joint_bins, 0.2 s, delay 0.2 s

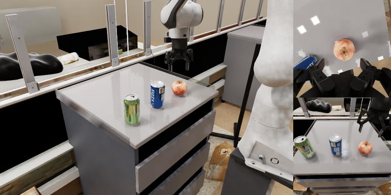R joints -3 12 -17 -128 8 130 -46, 480 -159 134, -13 9 -99, -40 -92 -3, 85. Camera -137 694 545, 62 -62 -48, -71 -70 0

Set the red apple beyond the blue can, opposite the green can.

128 129 128 129 128 127 128 255
